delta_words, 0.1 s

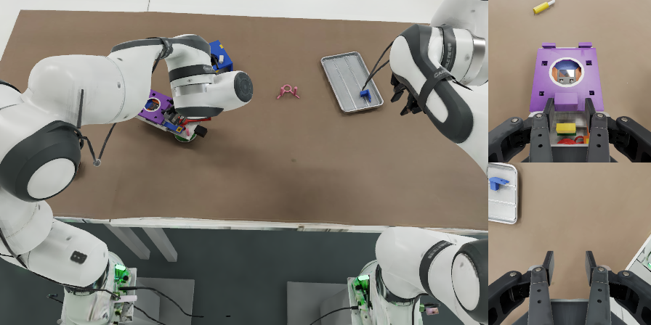R 409 783 553, 0 100 0, 39 0 -92, 40. L -202 931 637, -63 71 31, 45 0 89, 40. Camera 1031, 2 90 44, 100 -2 0

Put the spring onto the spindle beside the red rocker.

R right 0 open 1 L right 22 up 27 near 12 tipnear 1 cw 1 close 1
